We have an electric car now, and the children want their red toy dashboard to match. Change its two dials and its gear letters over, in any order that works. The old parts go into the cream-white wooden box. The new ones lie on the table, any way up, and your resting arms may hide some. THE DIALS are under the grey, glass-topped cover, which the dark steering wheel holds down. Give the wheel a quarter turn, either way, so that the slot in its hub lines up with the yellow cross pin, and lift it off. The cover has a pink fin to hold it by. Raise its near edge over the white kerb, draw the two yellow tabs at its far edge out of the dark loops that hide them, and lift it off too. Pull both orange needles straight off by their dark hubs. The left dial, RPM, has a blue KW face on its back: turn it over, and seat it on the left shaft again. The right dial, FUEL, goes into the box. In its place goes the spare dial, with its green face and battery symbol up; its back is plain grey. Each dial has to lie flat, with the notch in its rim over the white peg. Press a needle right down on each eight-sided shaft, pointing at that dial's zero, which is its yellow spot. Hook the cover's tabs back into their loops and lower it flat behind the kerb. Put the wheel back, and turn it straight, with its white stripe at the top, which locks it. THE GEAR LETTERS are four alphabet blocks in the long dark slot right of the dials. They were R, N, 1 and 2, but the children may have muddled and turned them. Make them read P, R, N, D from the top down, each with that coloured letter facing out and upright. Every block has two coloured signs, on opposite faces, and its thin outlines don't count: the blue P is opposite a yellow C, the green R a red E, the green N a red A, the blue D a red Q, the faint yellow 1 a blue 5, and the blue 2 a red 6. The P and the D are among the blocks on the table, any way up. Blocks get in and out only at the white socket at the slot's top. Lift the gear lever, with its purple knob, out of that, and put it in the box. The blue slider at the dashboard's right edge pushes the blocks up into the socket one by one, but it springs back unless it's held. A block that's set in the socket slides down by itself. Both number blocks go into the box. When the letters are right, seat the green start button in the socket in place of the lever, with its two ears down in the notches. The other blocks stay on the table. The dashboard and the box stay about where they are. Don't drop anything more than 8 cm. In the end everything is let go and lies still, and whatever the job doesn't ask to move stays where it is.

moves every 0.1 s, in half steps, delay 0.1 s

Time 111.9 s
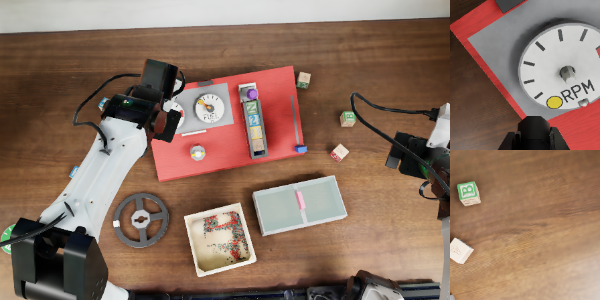C570 R598667314519580557597494475099 L467684336485590541595525480017

R448460553496482500500 L475528493488464481490
R462468539497488499500 L481530495490474485490
R458478541497490499500 L483534494488474486490
R450482546497488497500 L479538491486472486490
R440482559497484497500 L475540491483470485490
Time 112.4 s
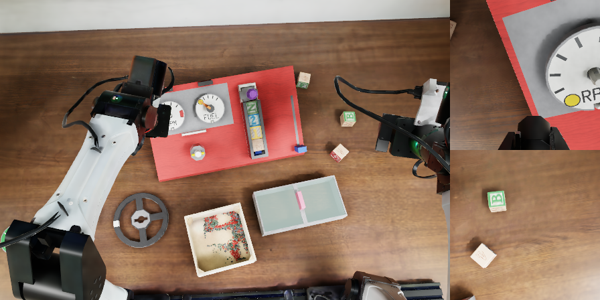C570 R589661322512582556599494487099 L463684335485592537599516499017

R455488544497490497500 L480538493487476488490
R454492540497492497495 L481536495487474488490
R444492542496490495495 L480538493486472486490
R432492551496486495500 L475540491485470484490
R449496538497490497500 L479538491486474486490
